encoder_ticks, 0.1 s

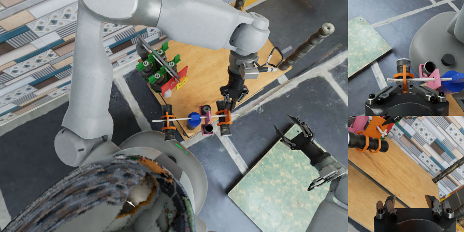R joints -34 26 9 90 24 22 -61, 518 -215 516, 33 86 -39, 77 -1 64, 64. L joints 114 70 -80 -86 -66 -5 71, 394 -32 556, -34 -36 -87, -72 69 0, 6. Camera 128 8 1257, 16 14 -98, 67 -75 0
1666,2347,2148,3077,2319,2300,1349,64,3344,2848,1143,1073,1296,1988,2860,6

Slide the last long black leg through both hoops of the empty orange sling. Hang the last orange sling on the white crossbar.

1666,2347,2148,3077,2319,2300,1349,65,3336,2835,1147,1051,1300,1989,2854,0
